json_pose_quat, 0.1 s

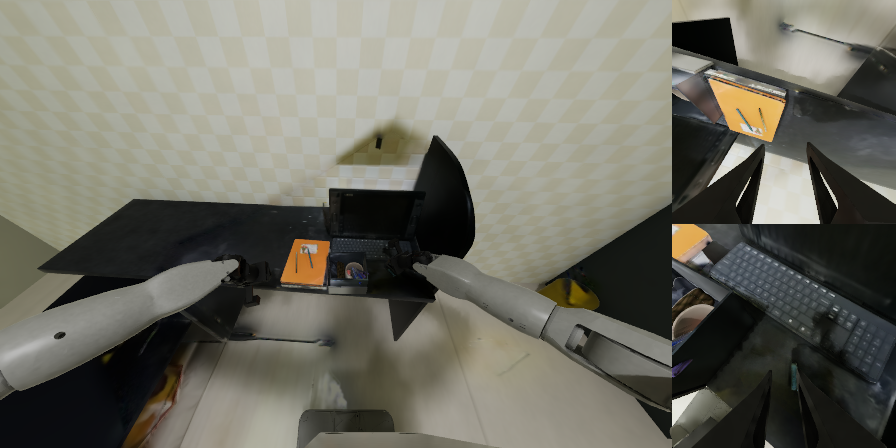R 664 -200 100, 53 32 -79, 52 -85 0, 29. L 534 333 195, 41 -13 -90, -13 97 -20, 49. Base. Camera 156 59 844, 72 0 -70, 0 -100 0
{"right": {"position": [0.664, -0.200, 0.100], "rotation": [0.089, -0.910, -0.255, -0.315], "gripper": 0.029}, "left": {"position": [0.534, 0.333, 0.195], "rotation": [0.201, -0.086, 0.972, -0.086], "gripper": 0.049}, "base": [0.000, 0.000, 0.000]}

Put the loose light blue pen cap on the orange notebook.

{"right": {"position": [0.663, -0.208, 0.089], "rotation": [0.090, -0.909, -0.261, -0.311], "gripper": 0.030}, "left": {"gripper": 0.050}}
